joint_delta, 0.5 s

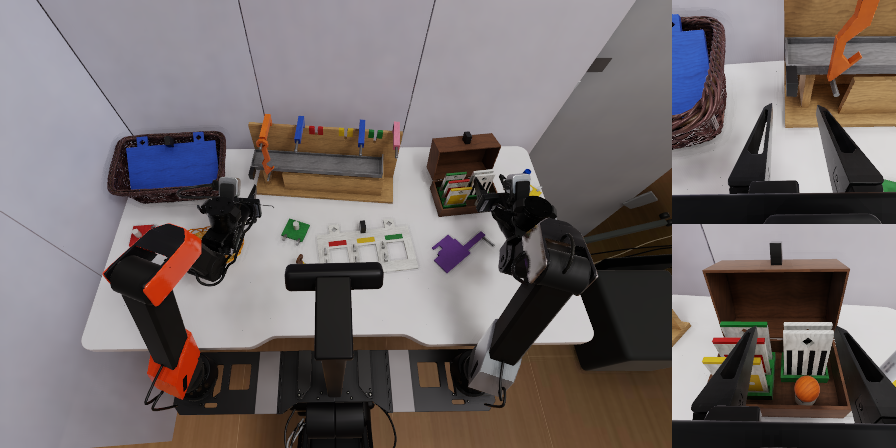R joints -18 109 -26 -77 25 -1, 435 -397 123, 98 12 -14, 12 -99 -2, 63. L joints -21 106 -28 -67 14 -3, 427 222 107, 96 -9 -25, -9 -100 0, 36. Camera -113 -1 855, 50 -1 -87, -1 -100 0

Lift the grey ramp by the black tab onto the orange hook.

R500500500500500500499 L507526471501493501499
